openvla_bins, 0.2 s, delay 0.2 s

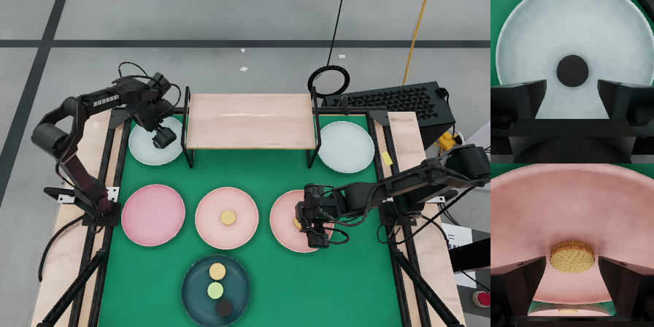R 178 178 1011, -45 36 82, -1 91 -40, 58. L -299 -94 1092, 0 43 90, -69 -65 31, 58. Camera 1018, 0 -41 -91

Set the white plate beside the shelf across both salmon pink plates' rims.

129 119 107 129 129 128 134 128 128 128 128 128 128 188
